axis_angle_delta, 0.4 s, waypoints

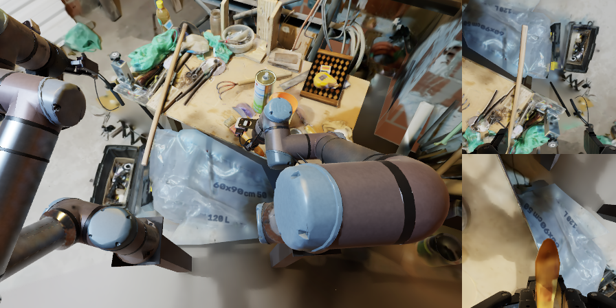R 330 -128 62, 20 16 -97, -61 79 1, 26. L 372 371 426, 47 1 -88, 0 100 1, 87. Camera -177 -30 962, 47 -1 -89, -5 -100 -2

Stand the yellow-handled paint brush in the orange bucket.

right position: 0.5 0.0 8.8; rotation: 0.39 0.67 -0.63 1.7; gripper: 0.0
left gripper: 8.8
